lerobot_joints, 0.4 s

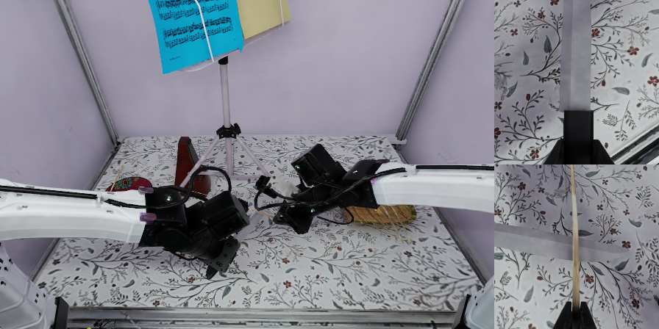R joints 50 94 65 -24 -10 -12, 249 -53 128, 25 56 -79, 91 -41 -1, 4. L joints -70 92 66 -41 -16 -34, 167 69 118, 41 -26 -88, -55 -84 -1, 24. Camera -177 8 663, 76 2 -65, 2 -100 -2
{"right_j1.pos": 50.2, "right_j2.pos": 94.0, "right_j3.pos": 64.9, "right_j4.pos": -23.9, "right_j5.pos": -10.1, "right_j6.pos": -12.0, "right_grip.pos": 5, "left_j1.pos": -70.4, "left_j2.pos": 92.0, "left_j3.pos": 65.7, "left_j4.pos": -40.9, "left_j5.pos": -16.5, "left_j6.pos": -34.1, "left_grip.pos": 26}

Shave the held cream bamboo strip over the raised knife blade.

{"right_j1.pos": 50.3, "right_j2.pos": 95.8, "right_j3.pos": 62.8, "right_j4.pos": -19.6, "right_j5.pos": -9.9, "right_j6.pos": -12.8, "right_grip.pos": 0, "left_j1.pos": -71.3, "left_j2.pos": 90.9, "left_j3.pos": 67.1, "left_j4.pos": -41.5, "left_j5.pos": -17.2, "left_j6.pos": -34.1, "left_grip.pos": 0}
